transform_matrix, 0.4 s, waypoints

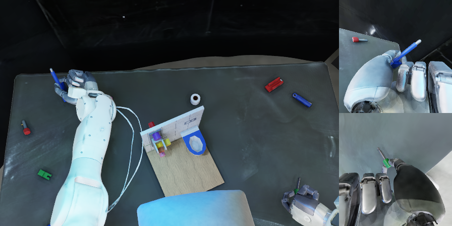R 224 -357 47, 59 -21 -78, -34 -94 -1, 15, tips -39 -84 195, -36 -104 194, -20 -77 98, -1 -80 91, 17 -86 81. L 646 410 85, 33 94 4, 89 -30 -34, 10, tips -41 89 191, -41 106 191, -20 75 101, 1 78 94, 18 84 83. Camera 176 51 1037, 33 -2 -94, -6 -100 0
right matrix: 0.736 -0.336 0.587 0.224 -0.267 -0.942 -0.205 -0.357 0.622 -0.005 -0.783 0.047; gripper: 0.015; thumb: -0.039 -0.084 0.195; index: -0.036 -0.104 0.194; middle: -0.020 -0.077 0.098; ring: -0.001 -0.080 0.091; little: 0.017 -0.086 0.081
left matrix: 0.307 0.893 0.329 0.646 -0.149 -0.296 0.944 0.410 0.940 -0.338 0.042 0.085; gripper: 0.010; thumb: -0.041 0.089 0.191; index: -0.041 0.106 0.191; middle: -0.020 0.075 0.101; ring: 0.001 0.078 0.094; little: 0.018 0.084 0.083

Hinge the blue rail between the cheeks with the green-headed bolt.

right matrix: 0.736 -0.337 0.587 0.224 -0.267 -0.942 -0.205 -0.357 0.622 -0.006 -0.783 0.047; gripper: 0.000
left matrix: 0.309 0.893 0.328 0.645 -0.152 -0.294 0.944 0.411 0.939 -0.341 0.045 0.116; gripper: 0.000; ring: 0.000 0.078 0.094
